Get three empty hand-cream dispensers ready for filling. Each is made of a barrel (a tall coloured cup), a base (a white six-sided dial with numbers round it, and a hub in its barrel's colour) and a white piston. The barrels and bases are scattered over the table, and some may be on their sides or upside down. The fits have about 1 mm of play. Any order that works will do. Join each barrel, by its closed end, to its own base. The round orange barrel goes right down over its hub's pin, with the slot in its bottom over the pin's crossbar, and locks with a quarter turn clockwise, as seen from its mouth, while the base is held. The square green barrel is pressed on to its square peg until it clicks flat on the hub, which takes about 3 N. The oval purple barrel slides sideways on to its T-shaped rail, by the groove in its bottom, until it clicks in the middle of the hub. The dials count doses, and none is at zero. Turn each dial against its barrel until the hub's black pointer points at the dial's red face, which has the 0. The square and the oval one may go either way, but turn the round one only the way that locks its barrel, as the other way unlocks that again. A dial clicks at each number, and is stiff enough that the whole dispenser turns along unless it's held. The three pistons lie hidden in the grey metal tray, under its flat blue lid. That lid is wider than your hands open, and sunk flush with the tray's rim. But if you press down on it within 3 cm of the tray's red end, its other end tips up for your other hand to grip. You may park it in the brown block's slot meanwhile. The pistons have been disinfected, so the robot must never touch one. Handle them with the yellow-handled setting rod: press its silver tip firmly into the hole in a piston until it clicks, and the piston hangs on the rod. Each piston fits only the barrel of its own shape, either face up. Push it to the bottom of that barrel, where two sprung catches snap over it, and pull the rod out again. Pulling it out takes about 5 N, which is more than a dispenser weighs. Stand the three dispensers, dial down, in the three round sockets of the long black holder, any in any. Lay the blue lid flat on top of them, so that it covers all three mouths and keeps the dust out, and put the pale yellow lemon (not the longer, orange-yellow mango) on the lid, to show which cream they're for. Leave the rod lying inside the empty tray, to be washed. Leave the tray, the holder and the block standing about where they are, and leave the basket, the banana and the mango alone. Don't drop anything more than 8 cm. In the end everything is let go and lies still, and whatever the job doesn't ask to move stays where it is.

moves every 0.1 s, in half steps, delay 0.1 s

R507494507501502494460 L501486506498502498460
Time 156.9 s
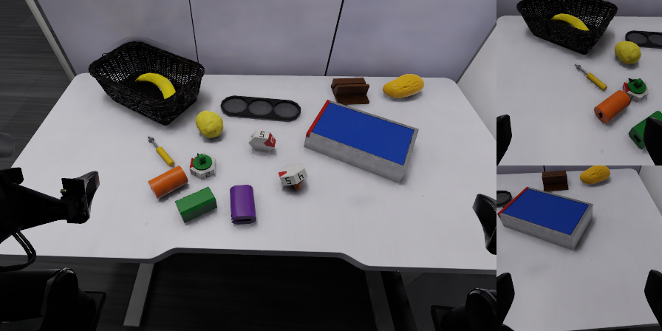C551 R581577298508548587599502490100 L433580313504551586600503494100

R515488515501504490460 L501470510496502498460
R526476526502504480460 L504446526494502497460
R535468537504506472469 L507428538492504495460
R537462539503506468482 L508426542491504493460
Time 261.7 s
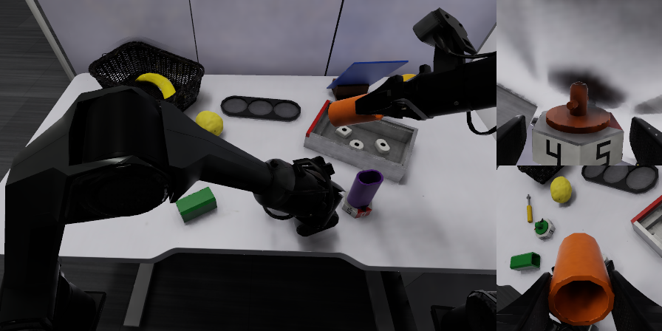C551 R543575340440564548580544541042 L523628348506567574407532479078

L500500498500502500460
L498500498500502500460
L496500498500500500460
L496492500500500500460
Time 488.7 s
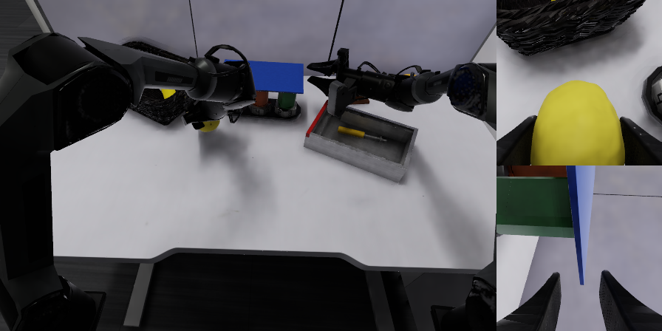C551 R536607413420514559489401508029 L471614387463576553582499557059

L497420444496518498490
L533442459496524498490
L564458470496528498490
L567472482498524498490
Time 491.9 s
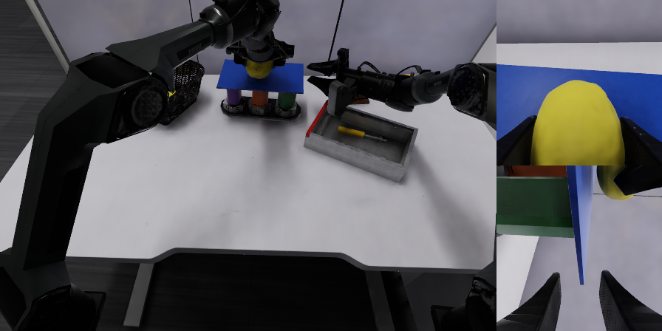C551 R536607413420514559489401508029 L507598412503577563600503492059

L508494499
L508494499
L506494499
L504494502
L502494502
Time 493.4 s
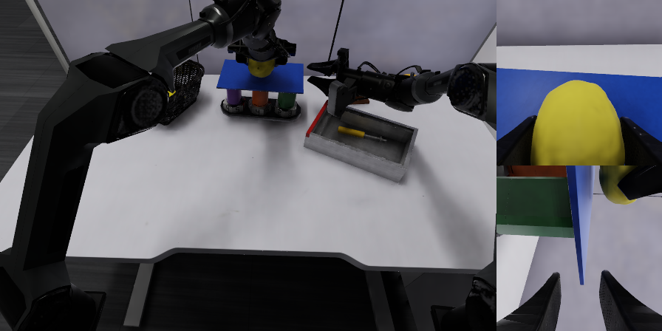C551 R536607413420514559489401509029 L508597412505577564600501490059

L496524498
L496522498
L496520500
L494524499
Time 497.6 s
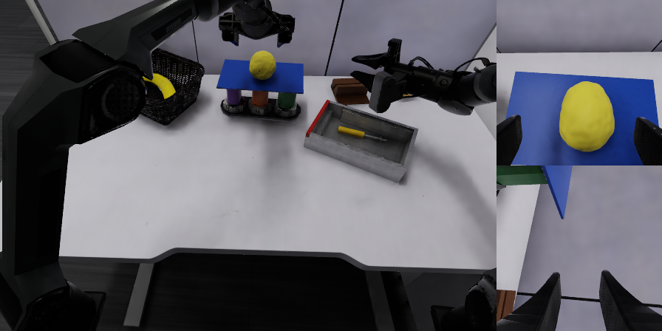C551 R559596403432517571492402516029 L505581406506576564600500491084

hold
hold
hold
hold
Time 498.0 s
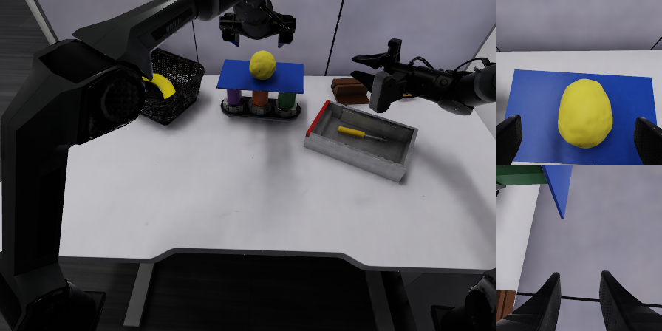C551 R559596403432517571492402516029 L505581405506576564600500490084

hold
hold
hold
hold
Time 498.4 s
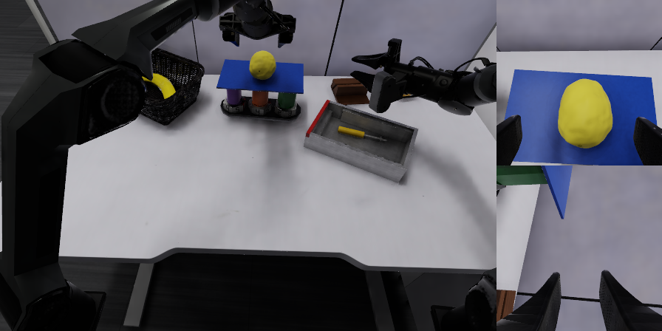C551 R559596403432517571492402516029 L505581405506576564600500490084

hold
hold
hold
hold
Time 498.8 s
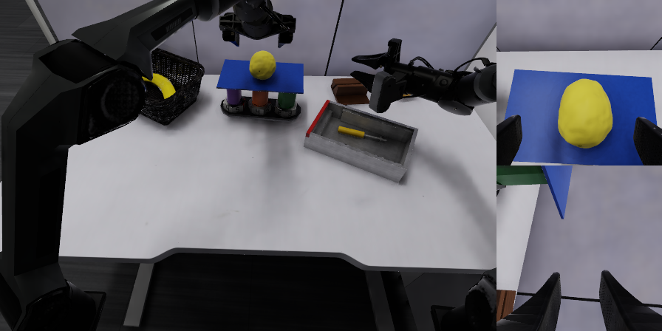C551 R559596403432517571492402516029 L505581405506576564600500490084

hold
hold
hold
hold
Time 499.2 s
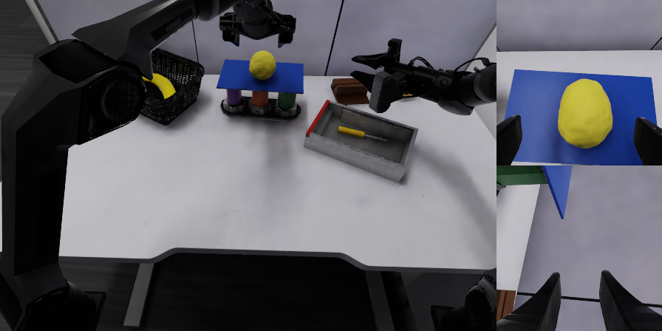C551 R559596403432517571492402516029 L505581405506576564600500490084

done
